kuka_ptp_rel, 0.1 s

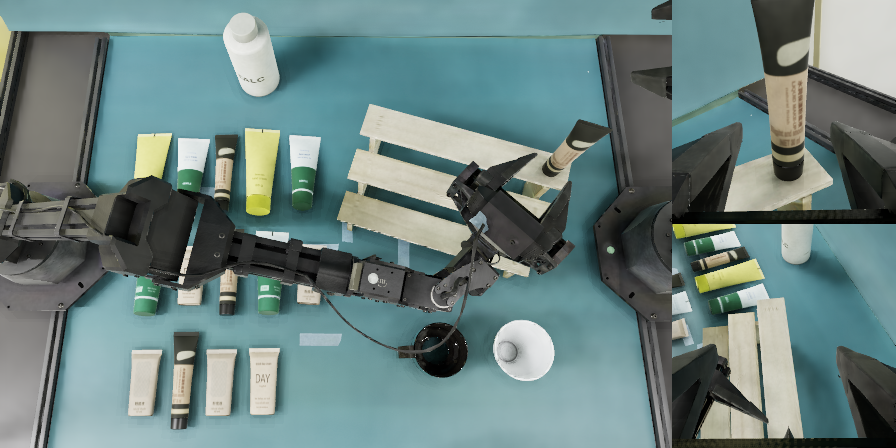R joints -24 -54 27 0 58 0, 90 -254 404, 33 80 -50, 92 -39 0, 62. L joints -11 56 -43 96 56 -104, 59 -240 189, 73 -68 -3, -68 -73 -1, 47. Camera -173 -2 778, 27 3 -96, 2 -100 -3

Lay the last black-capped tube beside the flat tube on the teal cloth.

L: PTP_REL {A1 0.72, A2 0.74, A3 -1.24, A4 0.13, A5 -1.33, A6 0.15}
L: GRIP(46.2)
